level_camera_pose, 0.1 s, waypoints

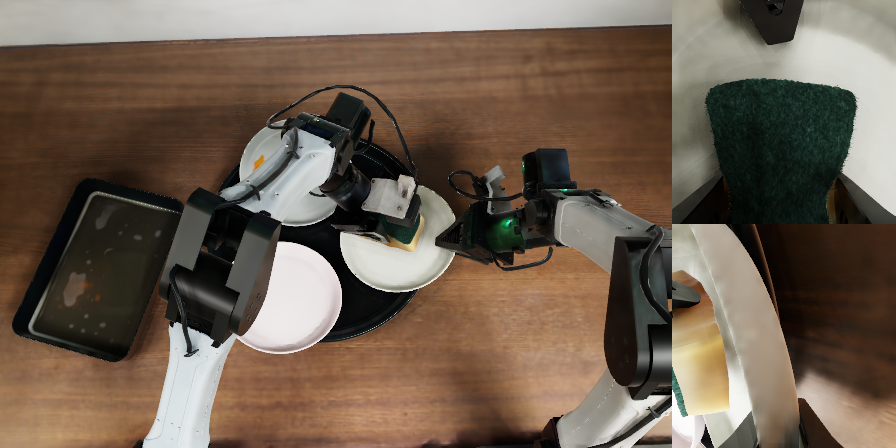R 166 870 315, -69 72 11, 71 70 -10, 14. L 78 868 346, 59 78 -21, -34 0 -94, 49. Camera 905, 0 93 37, 100 0 0
R542717329431572511571570490014 L520717336559578479466500406049

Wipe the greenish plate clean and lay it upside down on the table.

R541717329431572510571570489009 L517705336560578482467503405045
